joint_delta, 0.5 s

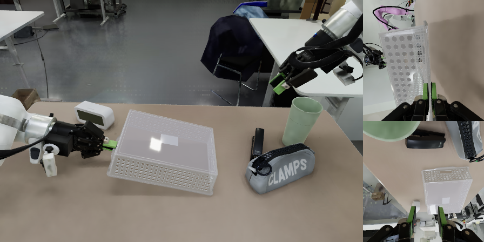R joints 21 -6 -20 -118 39 108 85, 519 -255 239, -2 61 -79, -99 8 9, 35. L joints -106 -27 110 -141 -63 121 -124, 442 200 74, -3 -97 -25, 0 25 -97, 4. Camera -66 7 570, 79 -1 -62, 1 -100 2

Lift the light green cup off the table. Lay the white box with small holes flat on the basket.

R513592524617202494179500 L449566494486519608457496
